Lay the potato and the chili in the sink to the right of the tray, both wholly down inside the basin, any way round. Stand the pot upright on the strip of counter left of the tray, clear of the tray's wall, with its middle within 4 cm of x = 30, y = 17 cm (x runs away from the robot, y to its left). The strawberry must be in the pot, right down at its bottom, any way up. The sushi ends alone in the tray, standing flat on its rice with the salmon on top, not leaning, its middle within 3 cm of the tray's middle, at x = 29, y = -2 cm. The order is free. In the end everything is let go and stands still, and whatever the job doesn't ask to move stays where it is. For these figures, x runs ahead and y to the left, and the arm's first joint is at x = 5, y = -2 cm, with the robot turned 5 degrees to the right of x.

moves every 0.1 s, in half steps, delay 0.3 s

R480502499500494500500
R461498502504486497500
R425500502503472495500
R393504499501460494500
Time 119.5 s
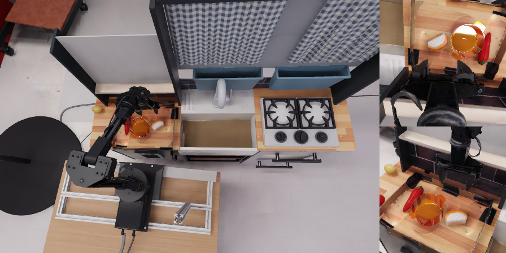C573 R448682321498600498401498488053

R377508500501446494500
R373508498502440492500
R373508498500436491500
R373510498497436492500
R371508502495434493500
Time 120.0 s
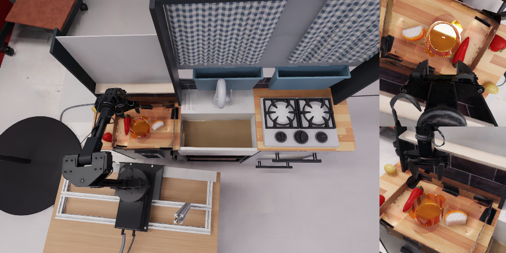C573 R424684320504600496410502456053

R370506499495434493500
R373514507494436495500
R376518513494440495500
R419536548494448495500
R455550578495456497500
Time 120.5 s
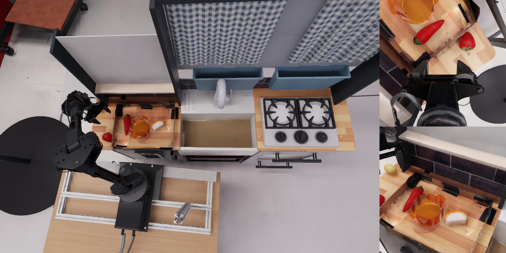C573 R394688320513599494445502416053

R482544574496474498500
R501532559501490498500
R505510534
R501496516
R498490508
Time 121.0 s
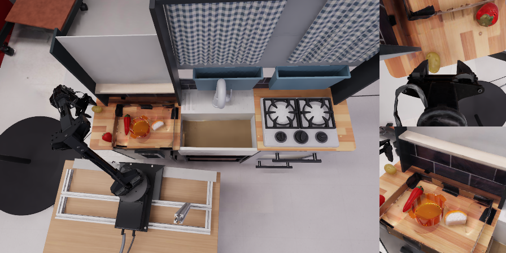C573 R382699332518598492474497403053

R498490508
R498490508
R498490508
R498492504
R500494504
R499496502
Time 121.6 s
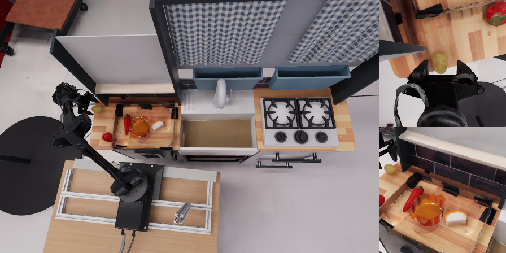C573 R382699334518598493475498403053

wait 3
R504526497
R509552496
R513552493
R516554490495502497500
R511534492495502497460
R506516496496502498460
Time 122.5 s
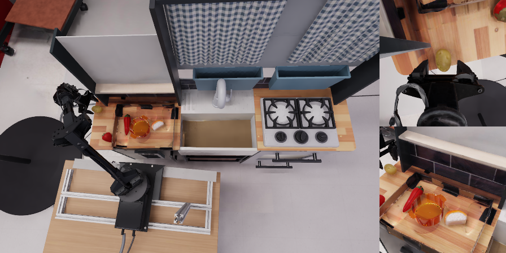C573 R382704335516599497476501403053

R504506497498500499460
R503506495498500499471
R503506495498500499471
R504504497498502499471
R502504496
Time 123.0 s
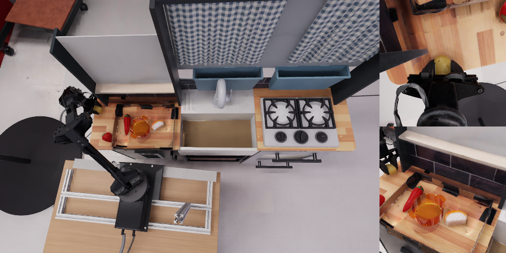C573 R383707335517599495475500403029

R502504496
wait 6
R501478494
R500456487
R502432452
R502414422
R546430427505498503490
R583456439505496503490
R615480464
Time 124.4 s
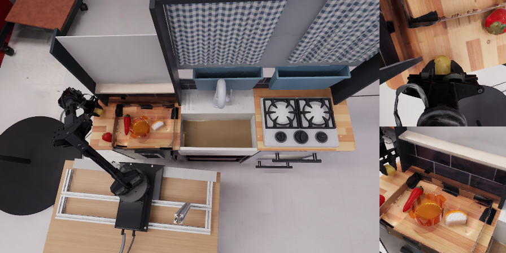C573 R387699327519598492473498404029

R629490490
R635496499505504503490
R636500498
R633500499
R636500498
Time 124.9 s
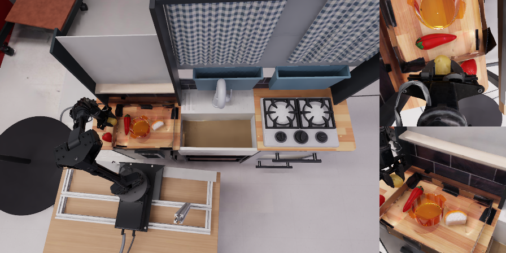C573 R413696316518598492476497403029

R634500497
R637502496
R637502496
R638504494
R638504494
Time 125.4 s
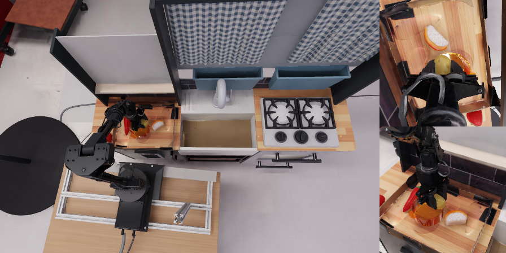C573 R445698315516599493477497403029

R640506493
R641506496504504497490
R641508496
R629536494
R616560497
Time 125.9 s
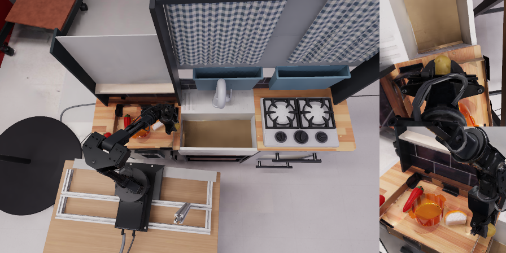C573 R478700311515599493477496403029

R584594494
R559616494
R533608497
R521592498
R516556504
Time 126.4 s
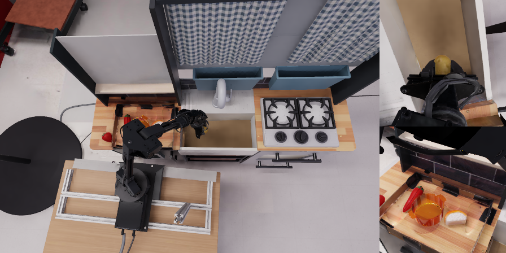C573 R501718310515599494474498403029

R513532505
R512512506502500496514
R510502507502500496511
R506502505501500498509
R507496508
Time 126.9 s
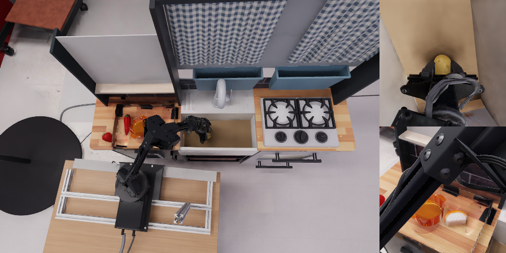C573 R504731309514599494476497403030

R510494507
R510494507
R504496505
R503498504
hold
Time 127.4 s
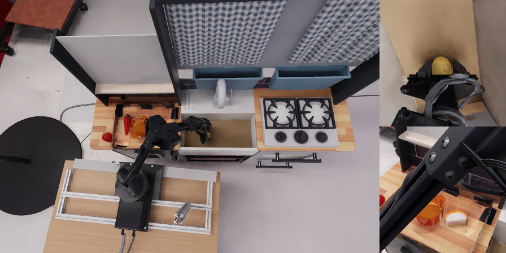C573 R504732309514599494476497403039

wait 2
R496476503
R494454504
R484416505
R478384509
R461374511502496501495
R446378513502490501495
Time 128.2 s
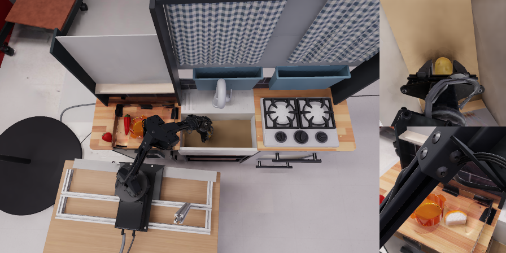C573 R505725310516598493475497403039

R413404521498482504500
R389428524496476507500
R370460526496472512500
R363478527497470510500
R358488524495468511500
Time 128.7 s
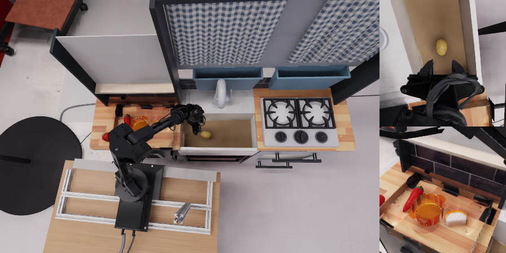C573 R491699312515599492483495402035

R358490522495468513500
R357490521495468513500
R359490520496470512500
R360496518497472510500
R367502515495474509500
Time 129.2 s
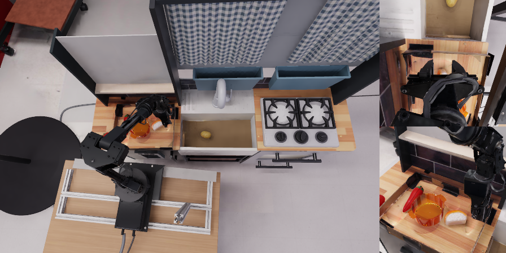C573 R459695319508599492508491401035

R398514511496482507500
R430526505498490504500
R466520501
R485510499
R493502501
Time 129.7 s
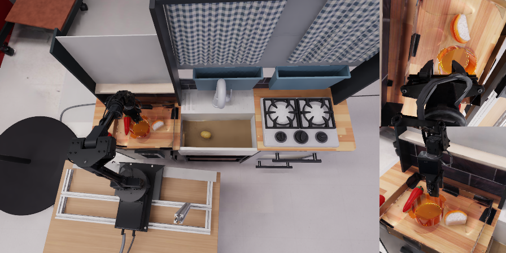C573 R432696322504599490524489404035

R494502499
R494502499
R492502498
R496500500
hold
hold
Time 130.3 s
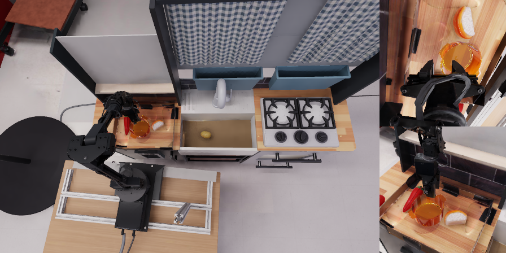C573 R431697322504599490524489404035

hold
R500522496
R500544491
R500550487
R501544485
R501524489496498500465
R499508493496500500465
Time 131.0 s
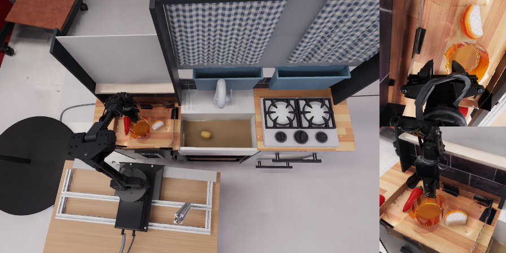C573 R431703323503600493525492403035

R500502496497500501479
R500502496500500500495
R500500496500500500495
R500500496497500501495
R500502496
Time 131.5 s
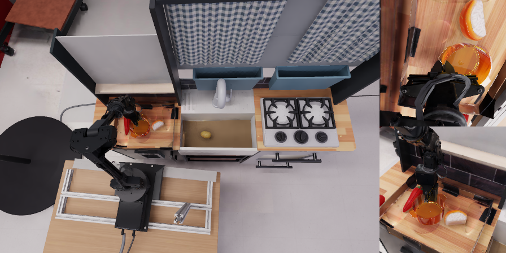C573 R431706322503600492525491403005

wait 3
R500478500
R500456500
R489426490501494498495
R476398485507490499495
R430418491507484499495
R393450499507480499495
R371472506504474500495
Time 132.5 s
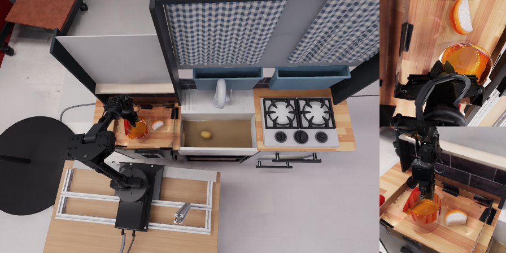C573 R429695318503599486527486405005

R371482506502474501495
R374496514502474501495
R374508519503476499495
R399542538501478498495
R423572553500478500495
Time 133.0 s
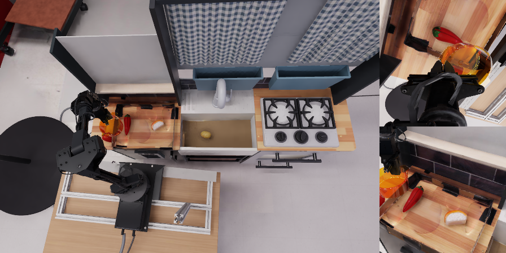C573 R400688319505599491543490410005

R463578555499486497495
R490570551501490498495
R501546538
R504528531
R504510522503500499516
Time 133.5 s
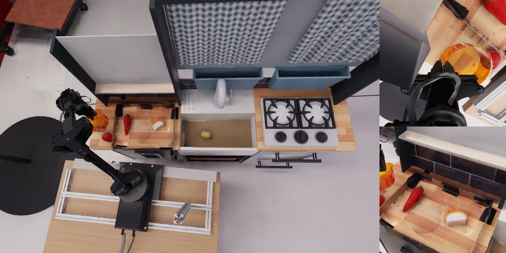C573 R383703328507599489556487418005

R502500514504500500516
R502498510502500501512
R503496508
R504498509
R506498510
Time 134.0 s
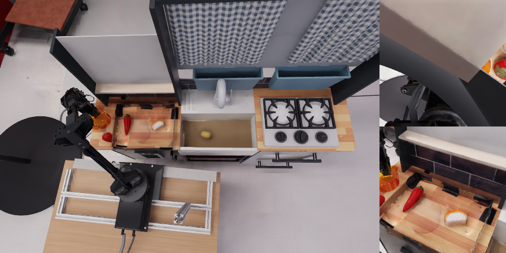C573 R383706331507599490556488418020

R503496508
R502498505
hold
hold
hold
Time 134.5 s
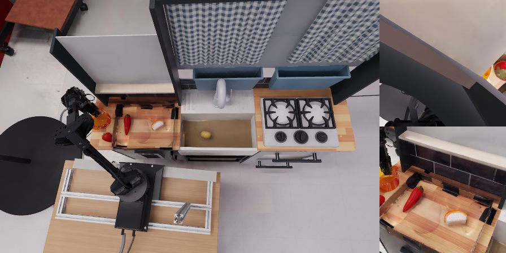C573 R383706332506599491556489418020

R497476496
R498450495
R504432457507514499533
R507422425513528500533
R524440409524556501520
R531472408530576502500
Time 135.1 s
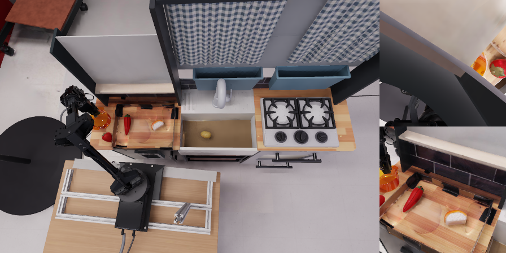C573 R384700331506599491551489415032

R544492406530580507500
R548498406531580509500
R536510424519546507500
R523524447507512504500
R512516472
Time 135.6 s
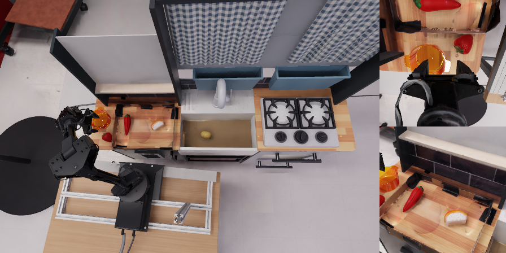C573 R393693309506599512484513402052

R506506485
hold
hold
hold
hold
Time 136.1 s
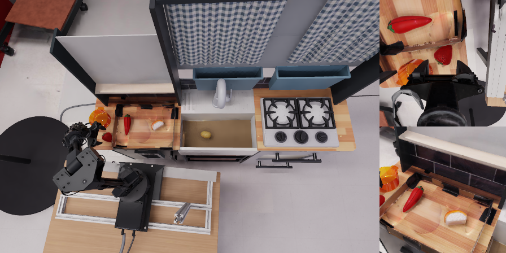C573 R396696302505599515478516404052

hold
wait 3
R503518504
R504536506
R507546508
R510556507
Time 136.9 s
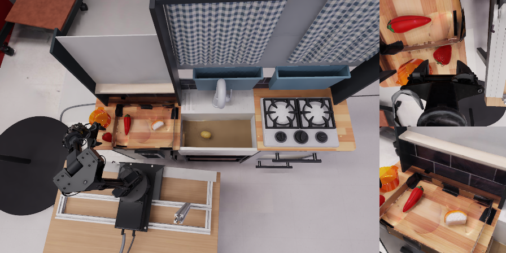C573 R396696302503598517479517404052

R511548505
R512538506
R510520503499502497460
R509510500497502496460
R504504500498502499461
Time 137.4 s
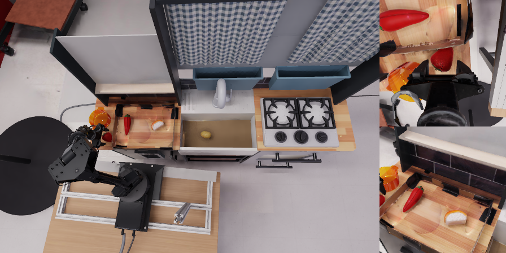C573 R396706303503598518481518404052

R504504500498502499463
R504504500498502499463
R504504502498502499463
R504504502
R503502499
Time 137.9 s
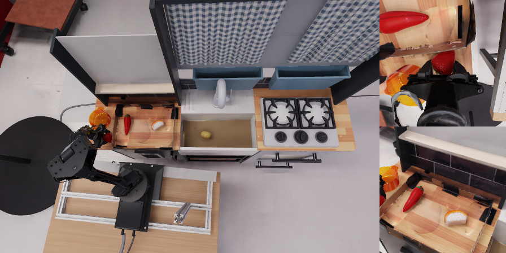C573 R397706304503598517480518404038

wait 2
R502482501
R500464500
R494426508497500501490
R487394516494500504490
R471402548492500507490
R452420576490502511490
R454474586487502509490
R459526585484500505490
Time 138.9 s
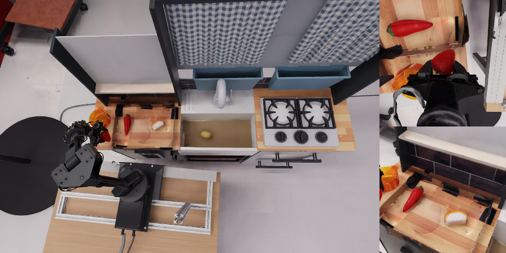C573 R396692306506599509481510402038

R476546560490500502490
R489542535
R494520515
R494500508
R491492504
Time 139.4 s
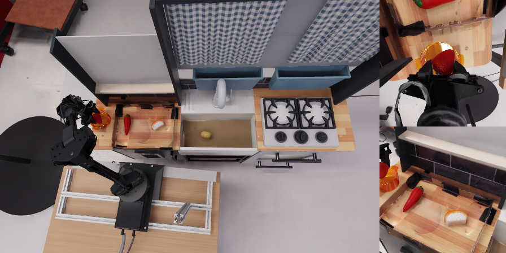C573 R389696321504600497479498402038

R492490503
R492490503
R492490503
R494492504
R497496501
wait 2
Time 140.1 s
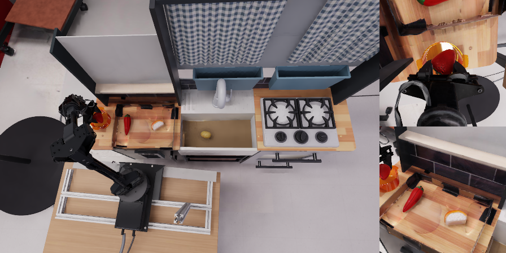C573 R389696323503600498479499402038

hold
R498524499498500499490
R498546499
R502550496
R504550493
R503528495496502500514
R504514493496500498507
R505506494498500499505
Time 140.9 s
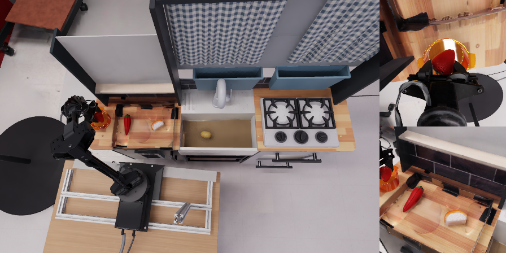C573 R387702325501600502479502402038

R505506494
R505506494
R503504495
R504502497
R504502497
